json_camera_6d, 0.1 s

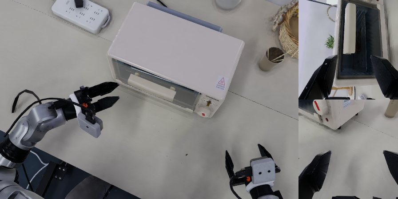R 245 134 750, -15 -74 65, 98 -20 1, 82. L -84 -17 709, 88 -35 32, -8 55 83, 52. Camera 822, 0 -32 -95
{"right": {"position": [0.245, 0.134, 0.750], "rotation": [-0.125, -0.639, -0.759, 0.980, -0.198, 0.006], "gripper": 0.082}, "left": {"position": [-0.084, -0.017, 0.709], "rotation": [0.467, 0.759, -0.454, -0.085, 0.549, 0.831], "gripper": 0.052}}

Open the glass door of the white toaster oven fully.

{"right": {"position": [0.245, 0.134, 0.750], "rotation": [-0.125, -0.639, -0.759, 0.980, -0.198, 0.006], "gripper": 0.082}, "left": {"position": [-0.075, -0.017, 0.706], "rotation": [0.445, 0.790, -0.423, -0.096, 0.511, 0.854], "gripper": 0.052}}
